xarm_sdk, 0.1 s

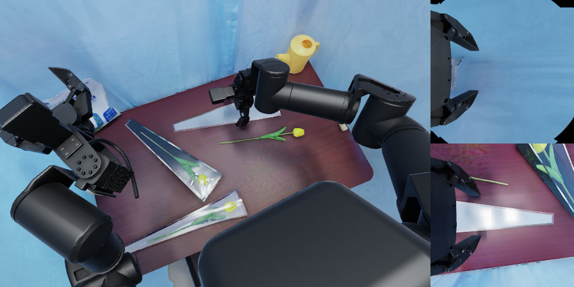R 478 -157 13, 2 17 -99, 100 -8 1, 108. L 487 293 470, 89 45 -5, 45 -89 0, 108. Camera 155 40 836, 26 -10 -96, -36 -93 0
right.set_servo_cartesian([478.2, -157.4, 12.9, 179.7, -9.8, 85.7])
right.set_gripper_position(850)
left.set_servo_cartesian([487.3, 293.5, 470.2, -178.5, -87.0, 25.3])
left.set_gripper_position(850)

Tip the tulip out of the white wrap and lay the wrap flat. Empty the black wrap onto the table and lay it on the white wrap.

right.set_servo_cartesian([477.5, -150.1, 47.5, 179.6, -13.2, 82.7])
left.set_servo_cartesian([487.2, 293.5, 470.2, -178.4, -87.0, 25.3])
